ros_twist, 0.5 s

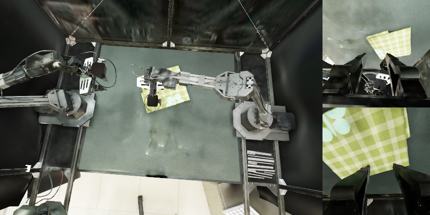R 120 53 120, 17 2 -99, -4 100 1, 35. L 62 262 234, 0 -53 -85, 100 1 -1, 37. Camera -240 0 968, 28 1 -96, 7 -100 1

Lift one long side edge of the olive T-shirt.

right_twist: {linear: {x: -0.006, y: 0.099, z: -0.117}, angular: {x: 0.06, y: -0.23, z: 0.39}}
right_gripper: {position: 0.034}
left_twist: {linear: {x: 0.000, y: 0.000, z: 0.000}, angular: {x: 0.00, y: 0.00, z: 0.00}}
left_gripper: {position: 0.035}
